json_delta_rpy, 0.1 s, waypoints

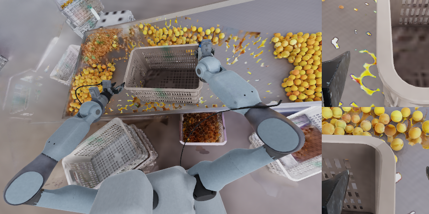R 664 -471 711, 79 -25 -56, -30 -95 0, 66. L 658 90 707, 76 -33 -56, -40 -92 0, 65. Camera 90 -238 1429, 39 14 -91, -25 -94 -25

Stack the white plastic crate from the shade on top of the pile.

{"right": {"position": {"x": -0.5, "y": -0.7, "z": 0.1}, "rotation": {"roll": -0.1, "pitch": 0.2, "yaw": -0.3}, "grip": 0.63}, "left": {"position": {"x": -0.3, "y": 0.8, "z": -0.2}, "grip": 0.63}}
